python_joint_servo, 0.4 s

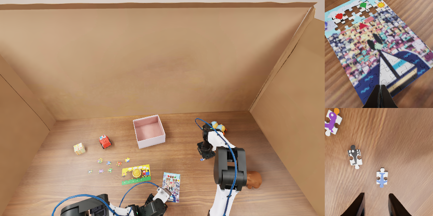R joints -8 114 79 -54 -1 63, 363 -300 47, 1 1 -100, -95 -31 -2, 25. L joints -72 95 20 28 -20 -18, 151 -41 16, 51 -51 -69, -71 -70 -1, 2. Camera -47 -32 909, 70 -3 -72, -6 -100 -1
right.servo_j([-0.137, 1.992, 1.374, -0.937, -0.010, 1.106])
right.gripper.move(0.025)
left.servo_j([-1.258, 1.651, 0.345, 0.488, -0.342, -0.322])
left.gripper.move(0.002)

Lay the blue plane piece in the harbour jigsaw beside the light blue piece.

right.servo_j([-0.145, 2.029, 1.382, -0.942, -0.005, 1.119])
right.gripper.move(0.026)
left.servo_j([-1.260, 1.649, 0.360, 0.446, -0.342, -0.324])
left.gripper.move(0.003)
